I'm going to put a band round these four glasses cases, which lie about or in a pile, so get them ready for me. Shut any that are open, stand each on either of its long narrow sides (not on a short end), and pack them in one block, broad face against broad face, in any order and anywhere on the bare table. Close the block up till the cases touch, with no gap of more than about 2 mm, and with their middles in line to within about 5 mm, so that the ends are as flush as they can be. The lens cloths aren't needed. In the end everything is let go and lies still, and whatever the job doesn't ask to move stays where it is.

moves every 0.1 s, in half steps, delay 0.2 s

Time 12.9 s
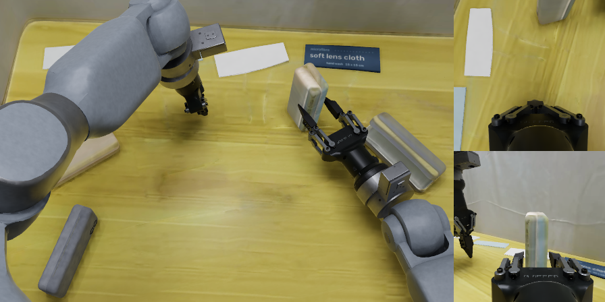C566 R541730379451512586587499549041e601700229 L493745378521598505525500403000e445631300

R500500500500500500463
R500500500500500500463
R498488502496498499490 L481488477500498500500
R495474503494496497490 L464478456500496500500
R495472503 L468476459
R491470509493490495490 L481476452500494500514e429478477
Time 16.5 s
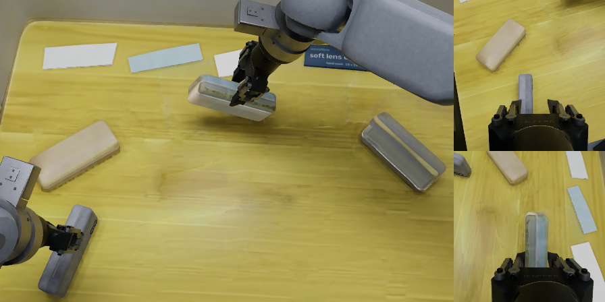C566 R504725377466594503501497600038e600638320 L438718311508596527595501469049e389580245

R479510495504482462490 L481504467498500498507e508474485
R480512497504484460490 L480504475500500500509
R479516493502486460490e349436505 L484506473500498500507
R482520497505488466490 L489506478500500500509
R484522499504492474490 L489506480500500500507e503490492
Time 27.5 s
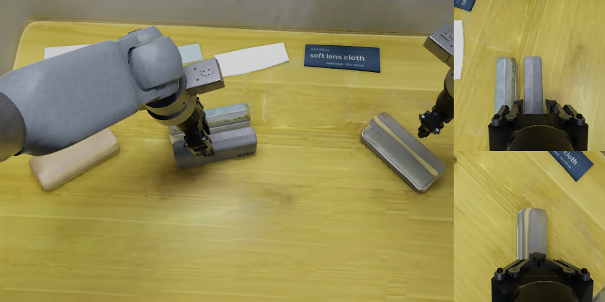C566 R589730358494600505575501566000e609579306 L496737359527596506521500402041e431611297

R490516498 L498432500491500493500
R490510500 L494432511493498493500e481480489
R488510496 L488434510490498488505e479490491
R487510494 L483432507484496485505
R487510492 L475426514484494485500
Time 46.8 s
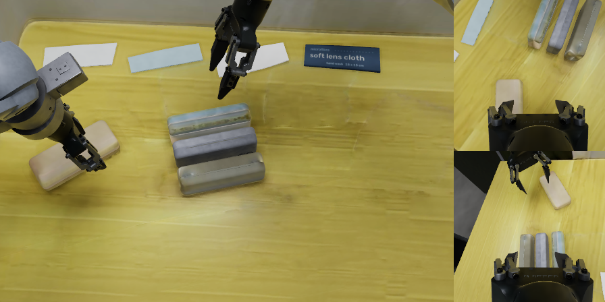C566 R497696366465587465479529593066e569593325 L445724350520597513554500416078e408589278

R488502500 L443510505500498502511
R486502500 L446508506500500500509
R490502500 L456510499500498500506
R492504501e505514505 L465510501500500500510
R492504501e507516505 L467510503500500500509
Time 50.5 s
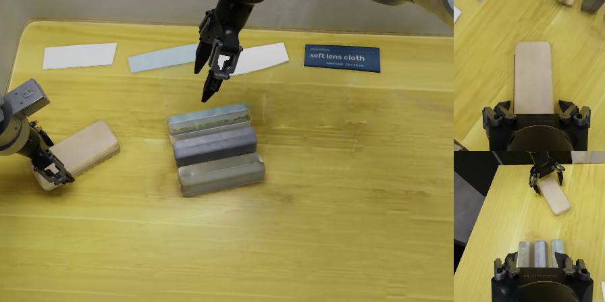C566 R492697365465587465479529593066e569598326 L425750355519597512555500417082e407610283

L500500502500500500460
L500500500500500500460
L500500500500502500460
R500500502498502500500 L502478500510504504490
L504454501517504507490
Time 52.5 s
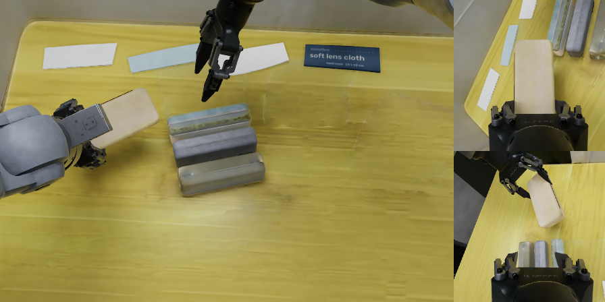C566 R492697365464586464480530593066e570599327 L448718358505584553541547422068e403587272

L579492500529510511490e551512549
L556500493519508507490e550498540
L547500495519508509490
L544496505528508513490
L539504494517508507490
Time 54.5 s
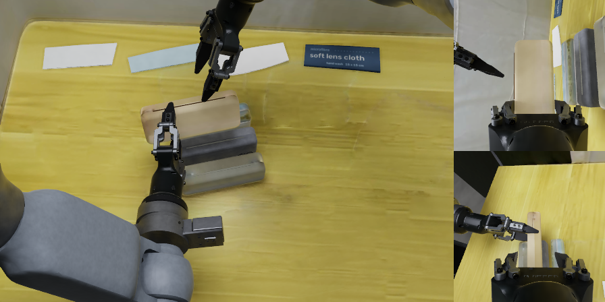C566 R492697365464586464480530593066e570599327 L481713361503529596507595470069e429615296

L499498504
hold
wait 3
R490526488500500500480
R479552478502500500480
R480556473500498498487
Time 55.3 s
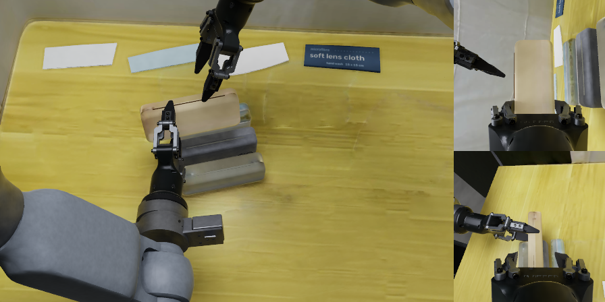C566 R491698365464587465480530593063e570600327 L481712362503529596507595471069e428615296

R491538478
R498528489
R501518494500500500460e510518504
R503508496500500500460e510514502
R500500498500500502465
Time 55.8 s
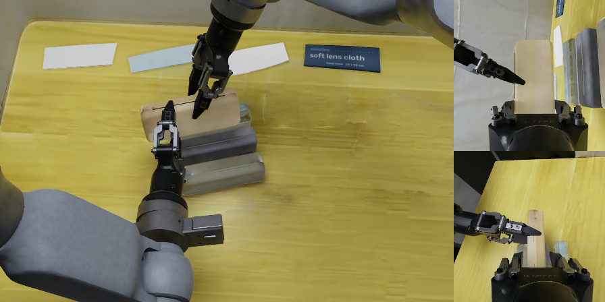C566 R488708361465587465480529593041e569604328 L481712362503529596507595471069e428615296

R500498500500500502469
R500500500500500500469
R500500500500500500469
L500500500500500500521
L500500500500500500521
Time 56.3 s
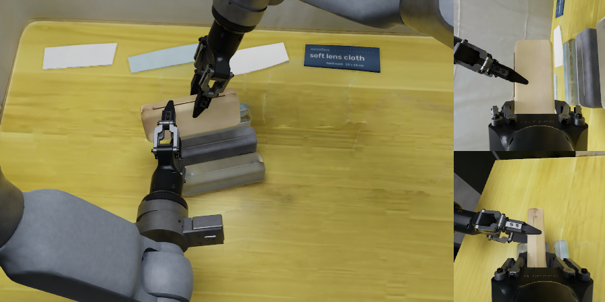C566 R489708361465587465480529593031e570605328 L481712362503529596507595471069e428615296

L500500500500500500518e492506497
L498500500500500500506e492506497
hold
hold
hold
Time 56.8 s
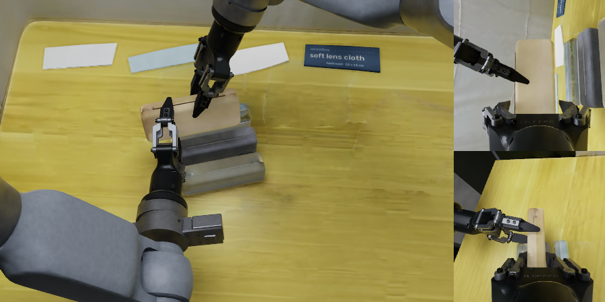C566 R489708361465587465480529593031e570605328 L481712362503528596507596471088e427616296

L483500489498498498500
L467500481495494495500
L450498468491492493500
L445498461489492492500
L451500464491492494500
L460504457491492491500
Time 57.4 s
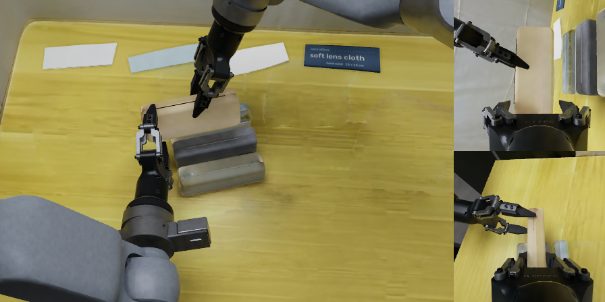C566 R489708361465587465480529593031e570605328 L471712356499534594513593467088e420613292

L457508449490488488500
L458508447487488490500
R506498485504500501490 L470512445487488490500
R515496470508500501490 L476520435486488488500e480500487
R518494464508498503490 L484522437486488486500e483502489
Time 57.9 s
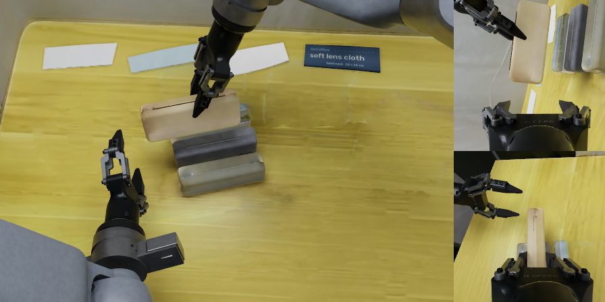C566 R489709361465587466480529594031e572604328 L461714346494542591523589461088e412611287

R524494451514498504490e576474482 L495522443488488488500
R532498438520500503490 L507526444486486488500
R532494424517498505490 L513532441484486485500
R519496446510496504490 L509518467491492491500
R520510452510498504490 L512520474491490491500
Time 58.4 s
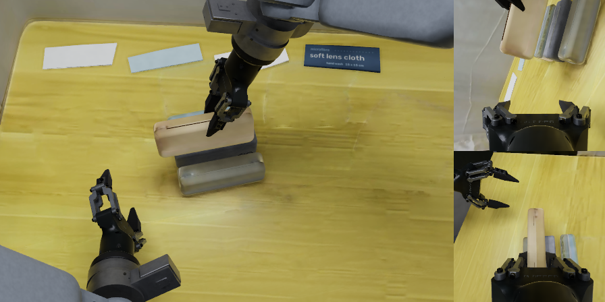C566 R495708351462590478481515597031e588598324 L459721331488554583538580454088e408614285

R528524452516500502490 L519524469488486488500
R535530433516500502490 L524528465486486486500
R525544443510498502490 L529528470482484483500
R519560454504498501490e510514500 L533532471479480480500
R512548476e497508504 L525518486488486486500e511504508
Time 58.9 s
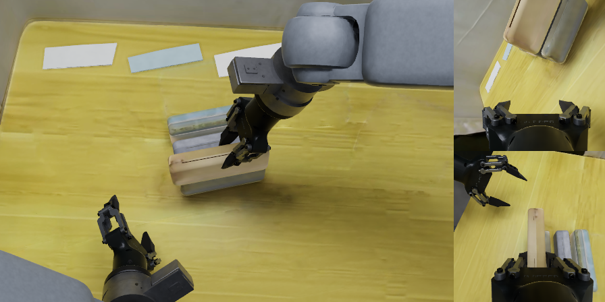C566 R501713339459591490480502598031e602597318 L463728322485565575552569450088e407619285

R509546481 L522520491488486486495e511498508
R503550492 L524524490482482483495
R507540493 L518512501490488488500
R504532499 L514512500490488488500
R500532502 L515520494484482485500e500494500
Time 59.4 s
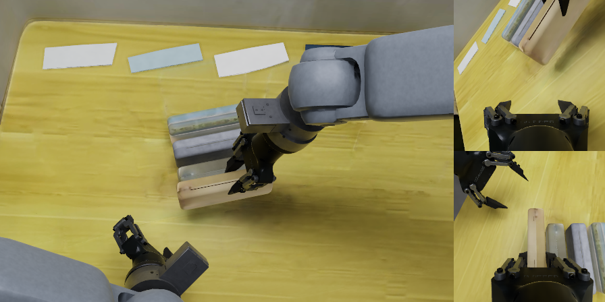C566 R503725333459591491479501598031e602602320 L469734317486577562568553450084e409621286

R502528498 L512510502490488488500e506488503
R502524500 L511504508491490491500
R501522504 L510510502489486490500
R502520502 L509506507493490491500
R502518500 L508508503491492493500
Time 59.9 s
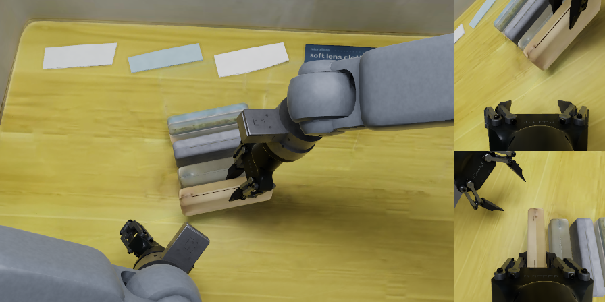C566 R504732333459591491479501598031e600606321 L473738316488586550580538454084e408620285

R502516502 L506508501491490493500
R502518502 L507506505493490493500
R502516502 L508510503493492493500
R502516502 L507508505495494493500
R502512502 L504506503497494495500
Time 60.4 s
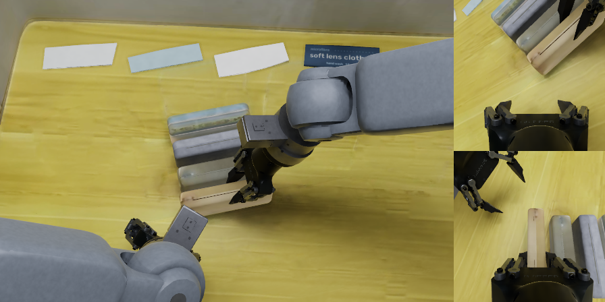C566 R504736333459591491480501598031e600608322 L475740316490590543585530457084e407621284

R502506502
hold
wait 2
R499508504
R499512504502500502490
R502512502
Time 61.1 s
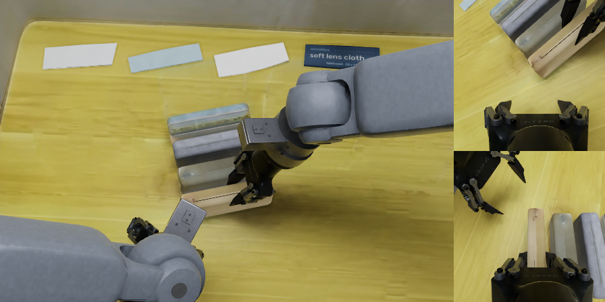C566 R504738333459591491480501598031e599609322 L476741317491591541587527459084e407621284

R504508501
R502504502500500500514
R502502500500500500507
hold
hold
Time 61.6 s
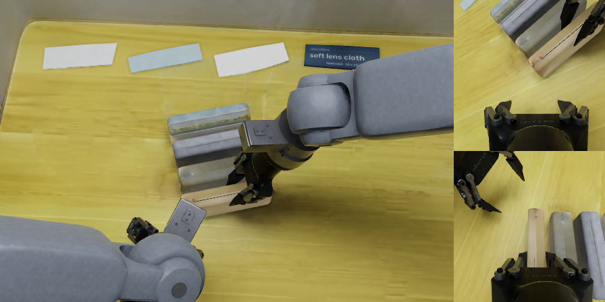C566 R504739334458590491479500598035e599610322 L476741317491591541587527459084e407622284

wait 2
R500484500 L527506508500498500500
R500466500 L556514517500494498500
R498470502 L546510515
R496474499 L536508514501488494500
R498472498 L546510513501478492500
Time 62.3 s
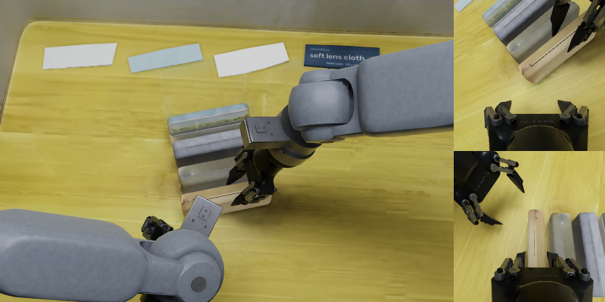C566 R504736334459591491479500598038e600608322 L482743318491591540588526461084e412625288

R501448506 L552508514504476490500
R506432513 L541508512504476488500
R504436515 L527506510502480490500
R518454529502500500505 L525506508501480492500
R532464543500500500505 L525504508504476490500
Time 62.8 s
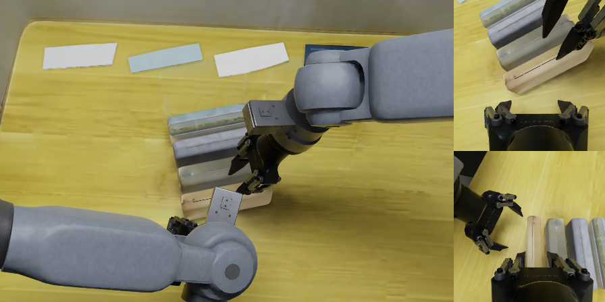C566 R505726335459591491479500598038e603602319 L492745321491591540596518479084e418633291

R538470555 L525506506502478490500
R542484557502502500507e527504486 L523506508502476490500
R548498556502500500506e526514490 L524506512504470488500
R531502537 L517504505501482492500
R528504531500502500507 L515504506501484492500
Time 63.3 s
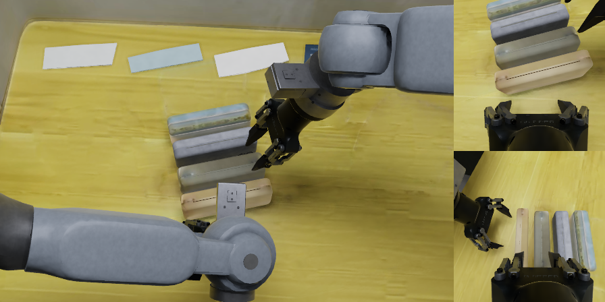C566 R515719346459591491478500598046e609599315 L499747323491591540600508505084e422640291

R534506530500500500506 L517506511502478490500
R528506525500502500505 L512506504501486494500
R523506520500502500507 L509504506500492498500e513496508
R525506518500500500507 L511504508501492496500e517494509
R522506516 L508502511502494498500
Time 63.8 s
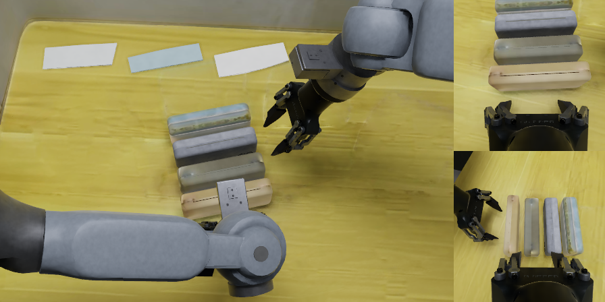C566 R521720352458590491479500598055e611601314 L502748324491592539598502519084e424644291

R519504511 L502504511
R519502509 L505504509
R519504511 L503504507
R515502508 L503504505
R513502506 L503504505
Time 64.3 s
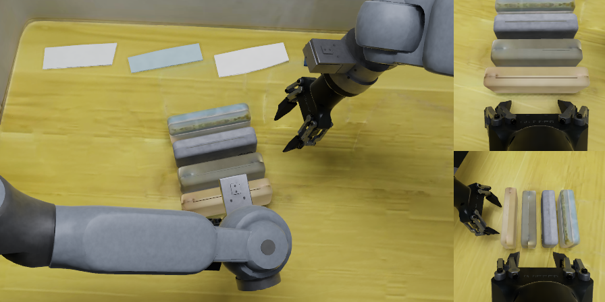C566 R526721356458591492479499598059e613601314 L503749327490591539598501522084e426644292

R513502506 L503504505
R513500506e513510494 L504502503
R515500504e513510494
R508498503
hold
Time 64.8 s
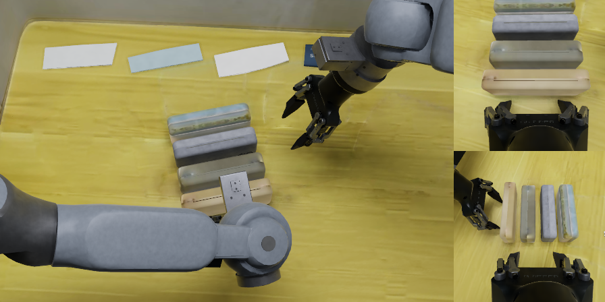C566 R530722357459591491479500598059e614602313 L503750328490591539598501522084e426644292

Le501490504
Le501490504
L497498504
hold
hold
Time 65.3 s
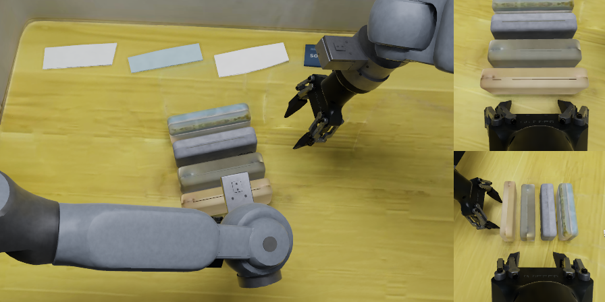C566 R530722357459591491479500598059e615603312 L503750327491592539598501521084e427643293

L496500515
L493500529502500498500
L490498537
L490498537
L490498537
L490500535
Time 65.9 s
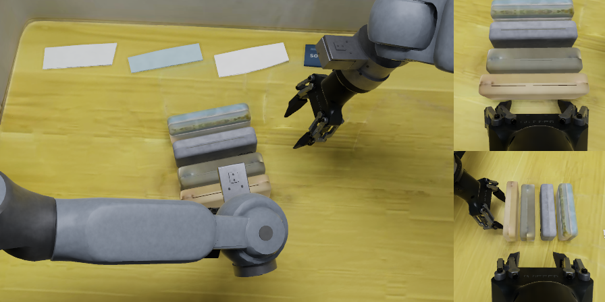C566 R530722357459591491479500598059e615603312 L503750333492591540598500520084e426643292

L491498533e495508495
L491498529e493510495
L493502521
L494502511
L494500511
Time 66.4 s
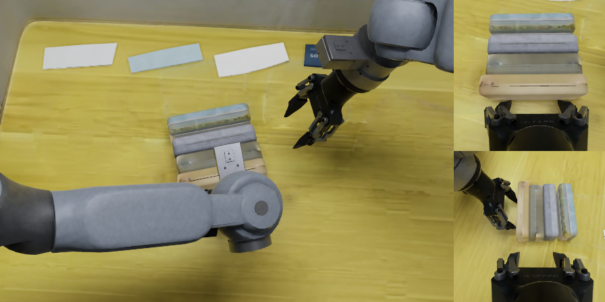C566 R530722357458591491479500598059e615603312 L501750340491591540598500521084e426643292

L496500514
L495500517
L495500517
L496498515
L498498510e497508495
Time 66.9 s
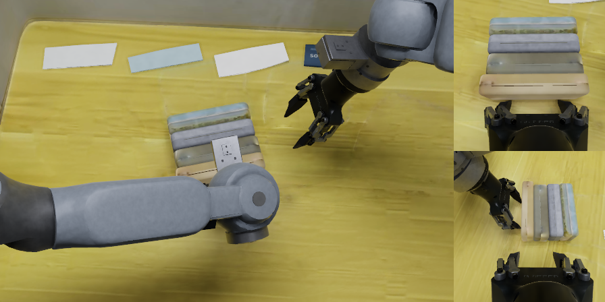C566 R530722357458591491479500598059e615603312 L500750343491591540598500521084e426643292

L499498506e497510495
hold
hold
hold
hold
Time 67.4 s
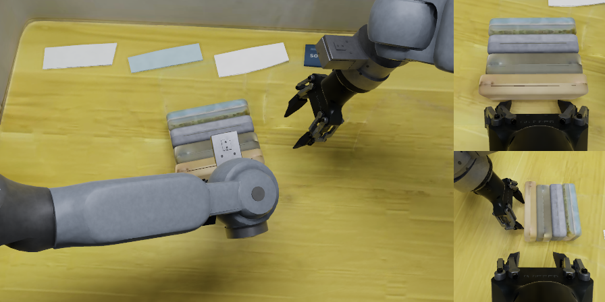C566 R530722357458591491479500598059e615603312 L500750344492591540598500521084e425644291

L497490479
L500478462
L502460446
L497448441
L496446449
L499452455
L497458465
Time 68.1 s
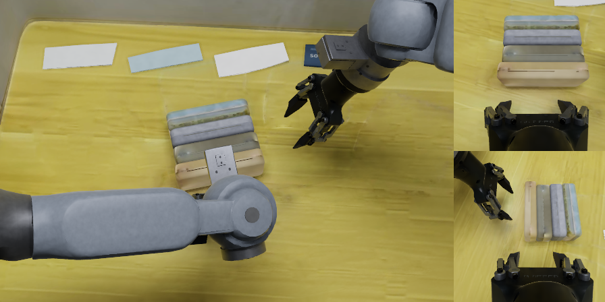C566 R530722357458591491479500598059e615603312 L498742335490591540598501522084e421641290

L499462469
L502466476e497452508
L501470480e502446511
L502474486
L504480485
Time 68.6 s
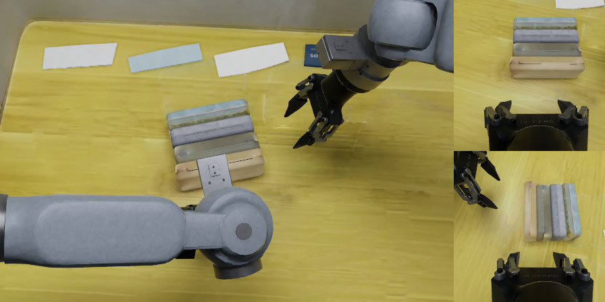C566 R530722357458591491479500598059e615603312 L496732327491591540597500522084e417633290

L502482486
L504482490e505466507
L503490492e507470507
L504496499
L503502494
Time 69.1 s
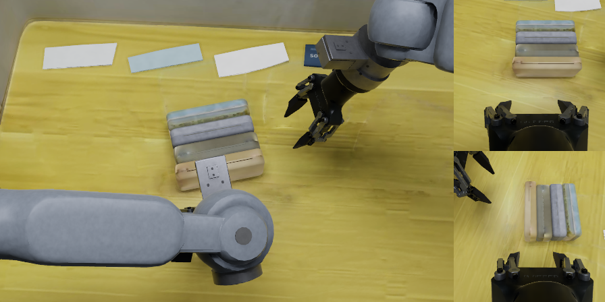C566 R530722357458591491479500598059e615603312 L496727325491591540598500522084e417627291

L505500495
L505500497
L505500497
L503500496
hold
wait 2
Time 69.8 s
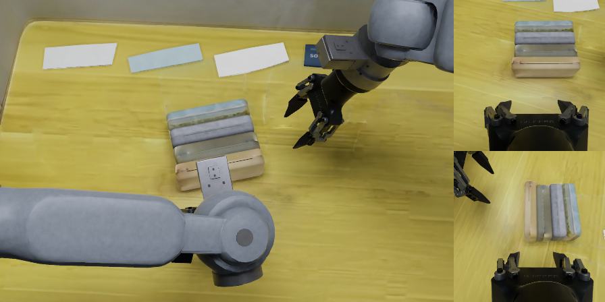C566 R530722357458591491479500598059e615603312 L496727325491591540598500521084e417626291

hold
hold
hold
hold
hold
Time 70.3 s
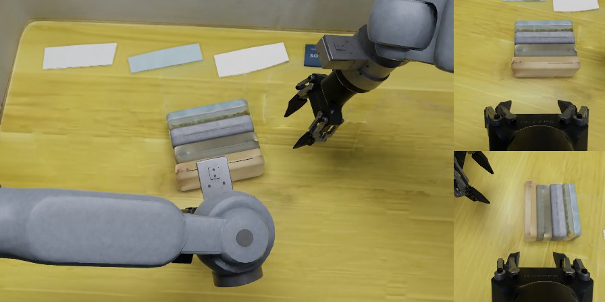C566 R530722357458591491479500598059e615603312 L496727325491591540598500521084e417626291

hold
hold
hold
hold
hold
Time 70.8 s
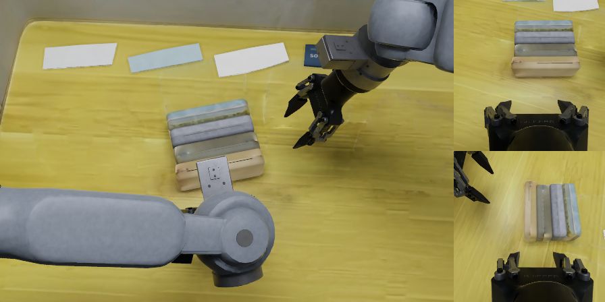C566 R530722357458591491479500598059e615603312 L496727325491591540598500521084e417626291

hold
hold
hold
hold
hold
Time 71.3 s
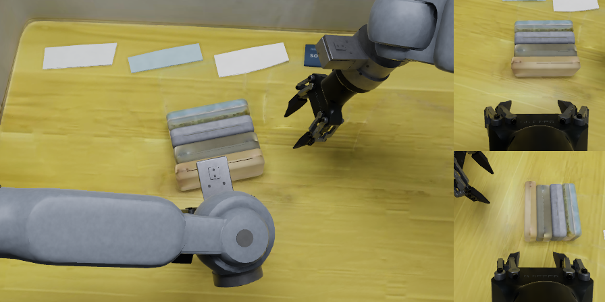C566 R530722357458591491479500598059e615603312 L496727325491591540598500521084e417626291

done
